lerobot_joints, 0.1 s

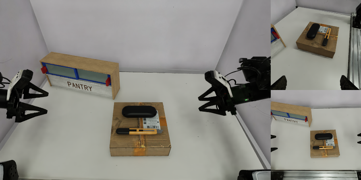R joints 4 66 65 -67 -53 -61, 217 -248 265, 17 81 -56, -97 23 3, 48. L joints 12 58 59 -75 64 71, 190 284 274, 31 -85 -43, -94 -34 1, 82. Camera -183 -18 678, 74 0 -67, 2 -100 2
{"right_j1.pos": 3.7, "right_j2.pos": 66.2, "right_j3.pos": 65.4, "right_j4.pos": -66.7, "right_j5.pos": -53.0, "right_j6.pos": -60.5, "right_grip.pos": 51, "left_j1.pos": 11.6, "left_j2.pos": 57.9, "left_j3.pos": 59.2, "left_j4.pos": -75.3, "left_j5.pos": 63.7, "left_j6.pos": 71.2, "left_grip.pos": 87}

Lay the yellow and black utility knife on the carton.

{"right_j1.pos": -2.5, "right_j2.pos": 61.2, "right_j3.pos": 60.9, "right_j4.pos": -70.0, "right_j5.pos": -59.9, "right_j6.pos": -64.9, "right_grip.pos": 51, "left_j1.pos": 11.6, "left_j2.pos": 57.9, "left_j3.pos": 59.2, "left_j4.pos": -75.3, "left_j5.pos": 63.7, "left_j6.pos": 71.2, "left_grip.pos": 88}
